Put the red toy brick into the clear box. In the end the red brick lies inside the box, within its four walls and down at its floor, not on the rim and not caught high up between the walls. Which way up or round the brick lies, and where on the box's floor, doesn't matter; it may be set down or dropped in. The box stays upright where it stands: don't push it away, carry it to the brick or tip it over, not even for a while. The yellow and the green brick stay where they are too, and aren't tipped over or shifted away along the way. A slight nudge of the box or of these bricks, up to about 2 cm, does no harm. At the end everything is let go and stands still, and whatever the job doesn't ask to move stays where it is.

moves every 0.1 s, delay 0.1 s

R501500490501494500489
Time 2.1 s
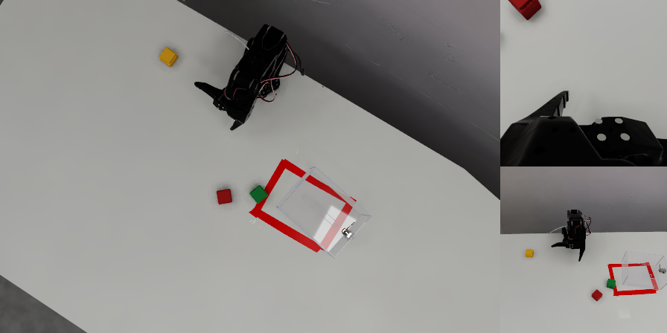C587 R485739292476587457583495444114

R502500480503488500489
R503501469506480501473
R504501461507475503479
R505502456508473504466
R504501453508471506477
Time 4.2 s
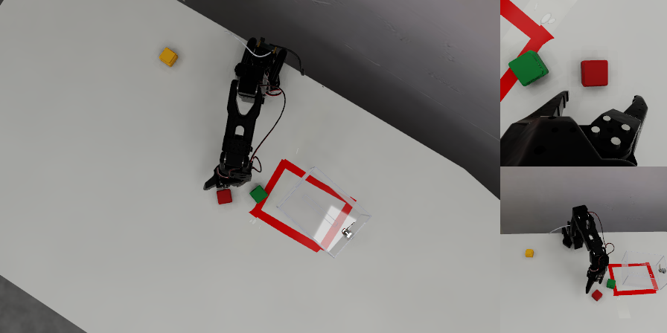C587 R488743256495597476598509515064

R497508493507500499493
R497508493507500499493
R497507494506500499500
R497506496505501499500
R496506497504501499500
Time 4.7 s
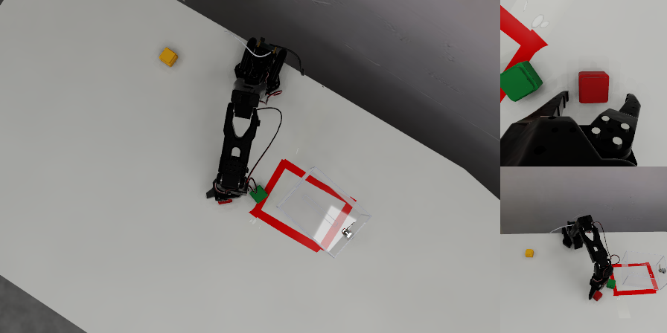C587 R487747253497599487598505517057

R496505498504501499500
R498503498
R498504499502501500495
R498506500503501499495
R498505500503501499500
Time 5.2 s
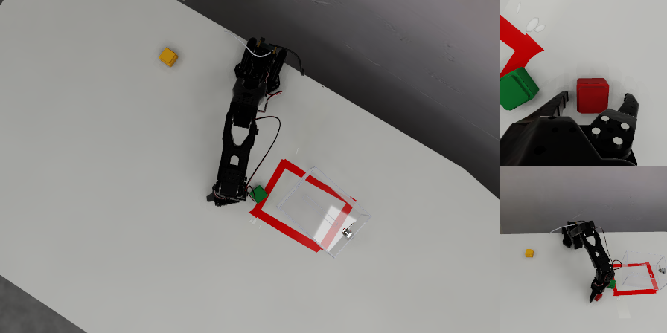C587 R487749252498600492598503518055

R498502500501501500460
R498501501501501500460
R498501502501501500460
R498502502501501500470
R498502502501501500470
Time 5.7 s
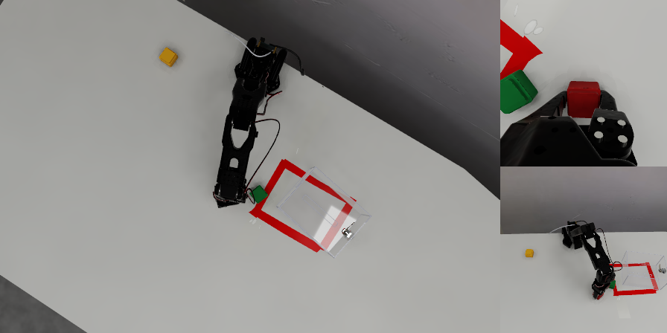C587 R487749251499600492598503518031

R499501501500501500470
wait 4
R501492500497504500490
R504483498493508500490
R513469493488513500490
R522456487484514499490
R535453485483513496490
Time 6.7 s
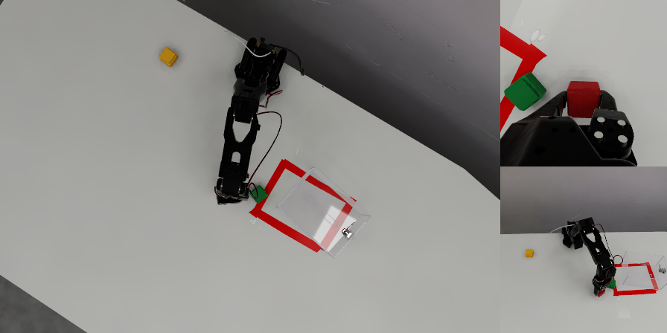C587 R489742251498599485600503503031

R542451484482514492490
R550457483482513489490
R555464484483513485490
R561477486485512481490
R564489487487511478490
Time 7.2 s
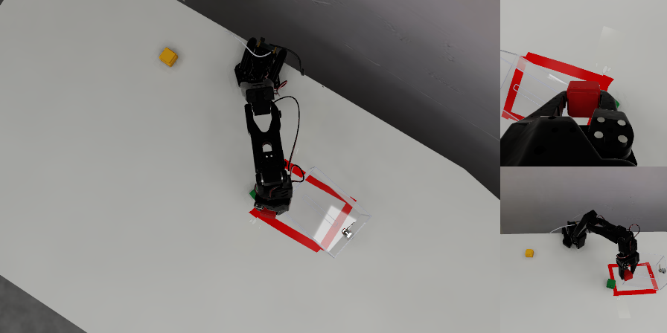C587 R512723244508590458595481476031

R559497488490509479490
R553500491492507481490
R539501493494504486490
R530499495496502489490
R516496497497501493490
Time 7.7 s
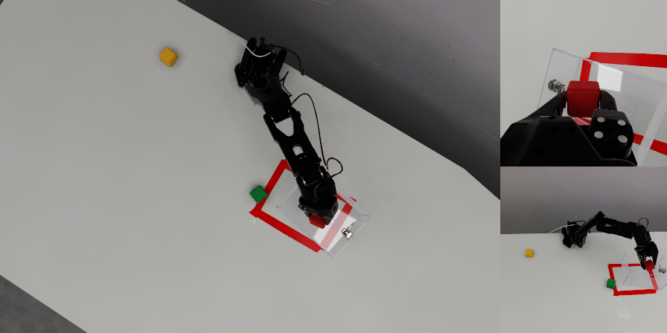C587 R536724239525580446581452466031

R509495500497499497490
R505495500498500498490
R504494499497500498490
R504494500497500498490
R504494500
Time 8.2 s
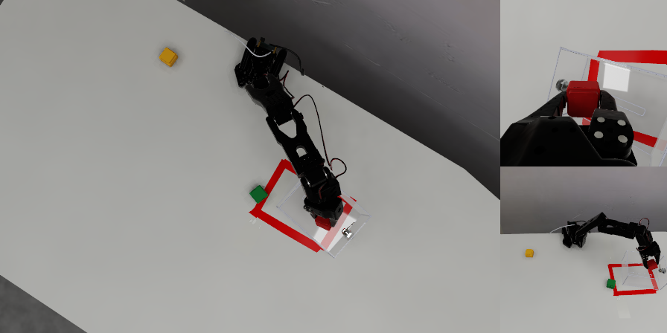C587 R539724238527579445579449466031

R504496501
R502497500
R501498500
R500498500
hold
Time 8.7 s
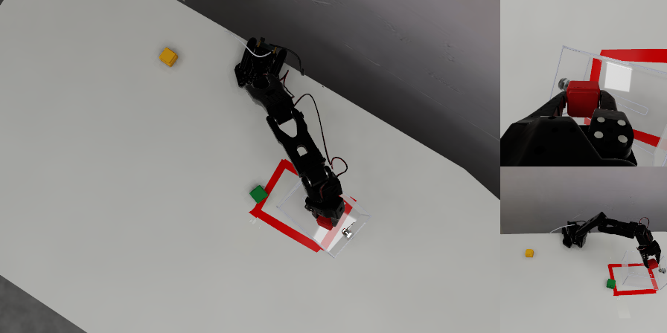C587 R539723239528578444579448467031

hold
hold
hold
R500514500501500501490
R500529500
R499543502504500502490
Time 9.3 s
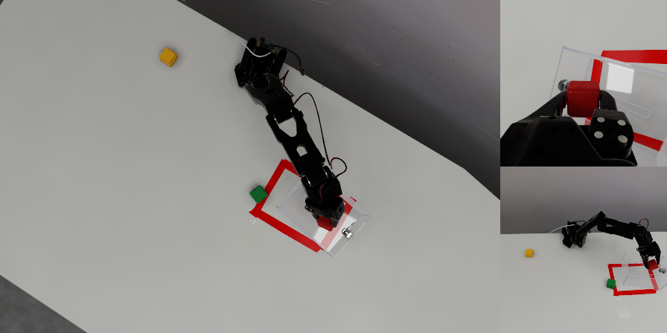C587 R540727238529577443578447467031

R499547502504500502490
R499539502504500502490
R499531503504500502490
R500514500502500501516
R499507502502500501516
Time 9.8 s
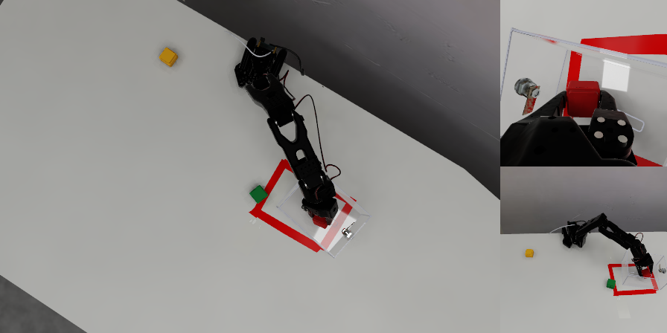C587 R540743238527579445579449466032

R500503501501500501514
hold
R499502501
R499502501
R499502501
R498488503499500500500
R497474506498500499500
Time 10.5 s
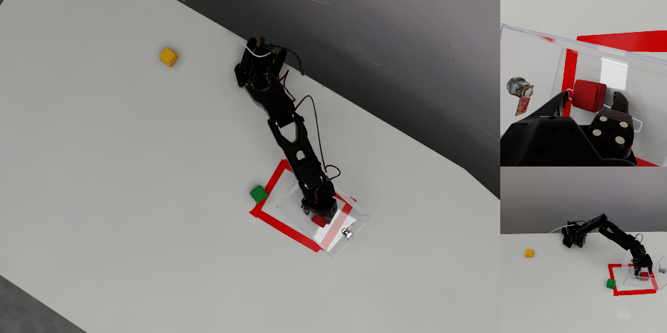C587 R540744239527580446579450465046

R493457516496500498500
R489451525495500497500
R489458524495500497500
R489468521496500498500
R493484512
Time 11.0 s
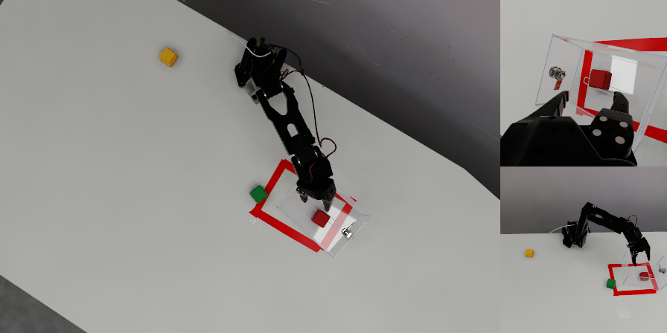C587 R536723247530574440577444470046

R498496504
R499502502
R499501501
R499501501
R499501502
R499501501
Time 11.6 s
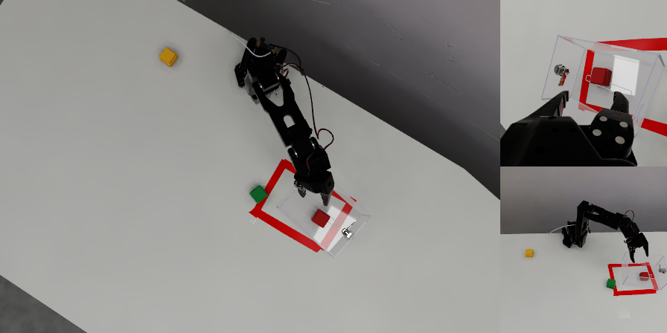C587 R535720249531573439577443471046

hold
hold
hold
hold
hold
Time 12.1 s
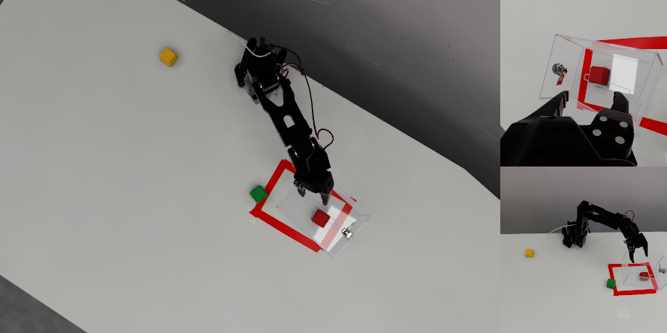C587 R534721249531573439577443470046

hold
hold
hold
hold
hold
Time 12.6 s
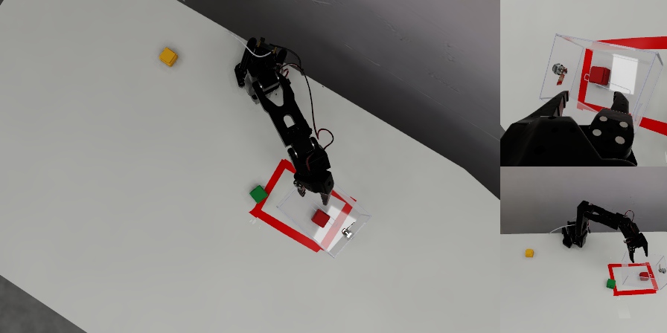C587 R534721249531573439577443470046

hold
hold
hold
hold
hold
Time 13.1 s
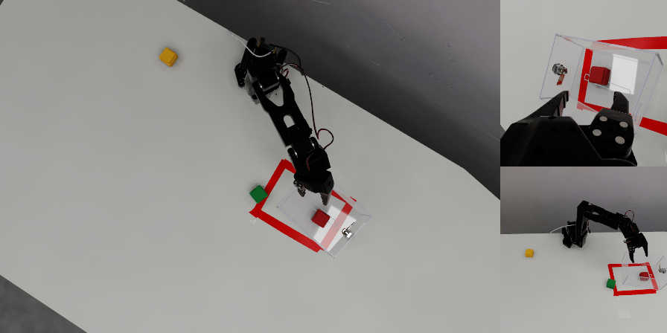C587 R534721249531573439577443470046

done
